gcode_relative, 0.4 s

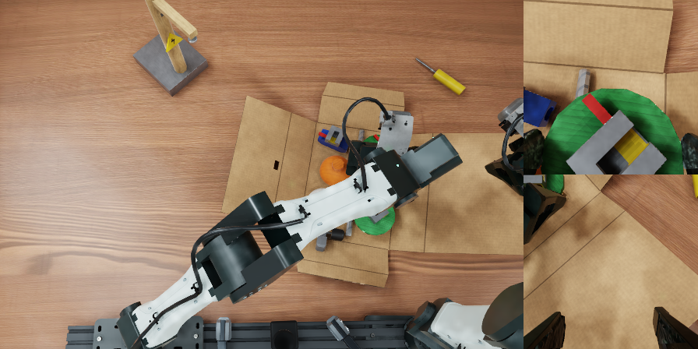R 279 -367 181, 36 30 -88, 63 -77 -1, 57. L 340 -193 64, 62 -6 -78, -12 -99 -2, 78. Camera 20 2 890, 32 4 -95, -1 -100 -5

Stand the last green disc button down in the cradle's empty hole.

T1 G91 G1 X0.0 Y0.0 Z0.0 A0.0 B0.0 C0.0 S57.3
T2 G91 G1 X-0.9 Y0.6 Z-3.2 A0.0 B0.0 C0.0 S36.1
